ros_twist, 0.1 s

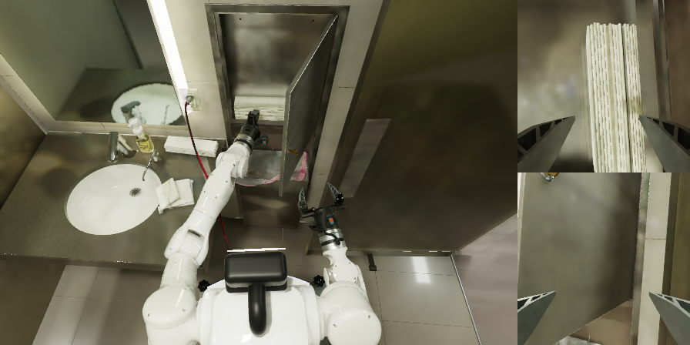R 421 -201 211, 96 18 20, 17 -98 8, 84. L 773 -7 189, 93 -31 -21, -20 6 -98, 70. Camera -110 -8 1101, 56 0 -83, -3 -100 -2

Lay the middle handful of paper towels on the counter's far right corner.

right_twist: {linear: {x: 0.000, y: 0.000, z: 0.000}, angular: {x: 0.00, y: 0.00, z: 0.00}}
right_gripper: {position: 0.084}
left_twist: {linear: {x: 0.044, y: -0.010, z: -0.005}, angular: {x: 0.00, y: 0.00, z: 0.00}}
left_gripper: {position: 0.070}
